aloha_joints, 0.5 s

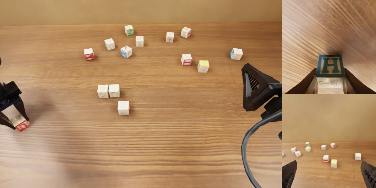R joints -7 1 1 1 -15 6, 243 -236 210, 99 13 1, 13 -99 -9, 91. L joints 22 112 67 -61 6 -21, 255 333 26, -20 -20 -96, 70 -72 1, 30. Camera 10 9 442, 62 -1 -79, -2 -100 -1
[0.385, 1.950, 1.164, -1.066, 0.099, -0.366, 0.32, -0.126, 0.021, 0.015, 0.020, -0.266, 0.102, 1.00]

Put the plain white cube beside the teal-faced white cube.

[0.208, 1.739, 1.230, -1.206, 0.135, -0.773, 0.19, -0.126, 0.021, 0.015, 0.020, -0.266, 0.102, 1.00]
